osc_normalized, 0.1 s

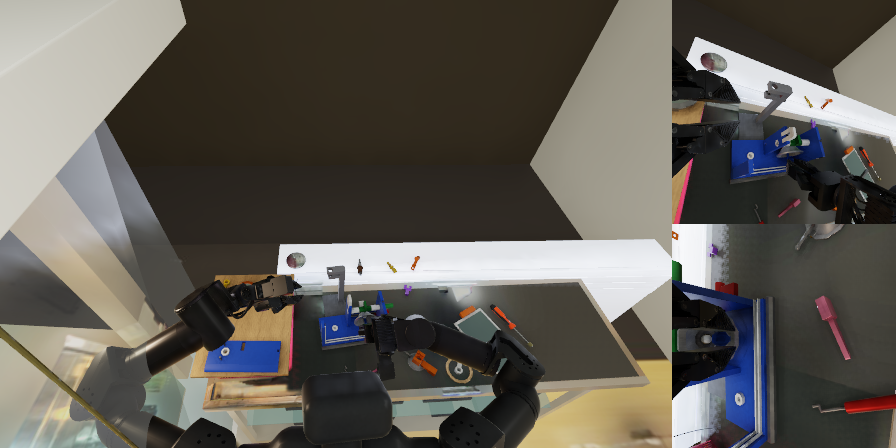R 442 -125 84, 52 8 -85, -13 99 1, 19. L 466 110 287, 47 -55 -69, -88 -20 -44, 22. Camera -85 24 1179, 68 -4 -73, -3 -100 2

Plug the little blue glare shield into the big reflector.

[0.001, 0.002, 0.001, 0.000, 0.000, 0.000, 1.00, 0.000, 0.000, 0.000, 0.000, 0.000, 0.000, 0.57]
